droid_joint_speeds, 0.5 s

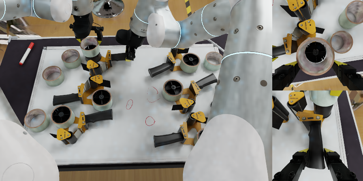R joints -130 24 -23 84 -24 61 11, 855 12 49, -1 31 -95, 100 1 0, 42. L joints 121 37 21 73 51 37 80, 897 180 111, 0 -2 -100, 15 99 -2, 82. Camera 156 -15 894, 51 -1 -86, -2 -100 0

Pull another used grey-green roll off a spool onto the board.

[0.00, 0.00, 0.00, 0.00, 0.00, 0.00, 0.00, 0.24, 0.05, 0.06, -0.08, 0.03, 0.00, -0.05, 0.00, 0.45]
